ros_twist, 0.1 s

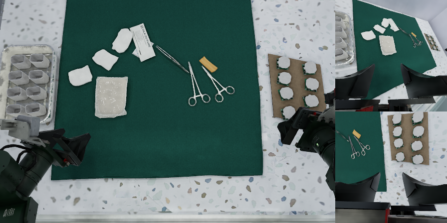R 301 -308 100, 71 10 -70, -9 -97 -23, 70. L 281 258 126, 85 -36 -38, -22 -90 37, 79. Camera 160 8 843, 24 2 -97, 0 -100 -2

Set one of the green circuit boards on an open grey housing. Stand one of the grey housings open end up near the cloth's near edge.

right_twist: {linear: {x: 0.078, y: -0.160, z: -0.054}, angular: {x: -0.46, y: 0.49, z: 0.48}}
right_gripper: {position: 0.056}
left_twist: {linear: {x: 0.061, y: 0.107, z: -0.032}, angular: {x: 0.48, y: 0.29, z: -0.69}}
left_gripper: {position: 0.069}
